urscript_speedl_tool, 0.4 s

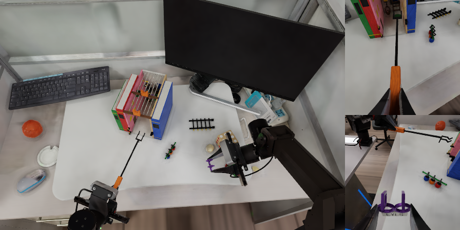R 132 738 235, -90 41 -17, -18 1 98, 40. L -183 759 159, 30 48 82, 93 3 -36, 14. Camera 851, 0 87 49, 100 0 0

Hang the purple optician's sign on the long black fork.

speedl(in_tool([0.007, -0.008, 0.019, 0.01, 0.00, -0.06]), a=5) # right
rq_move(170) # right
speedl(in_tool([0.014, 0.015, -0.018, -0.54, 0.02, 0.34]), a=5) # left
rq_move(255) # left
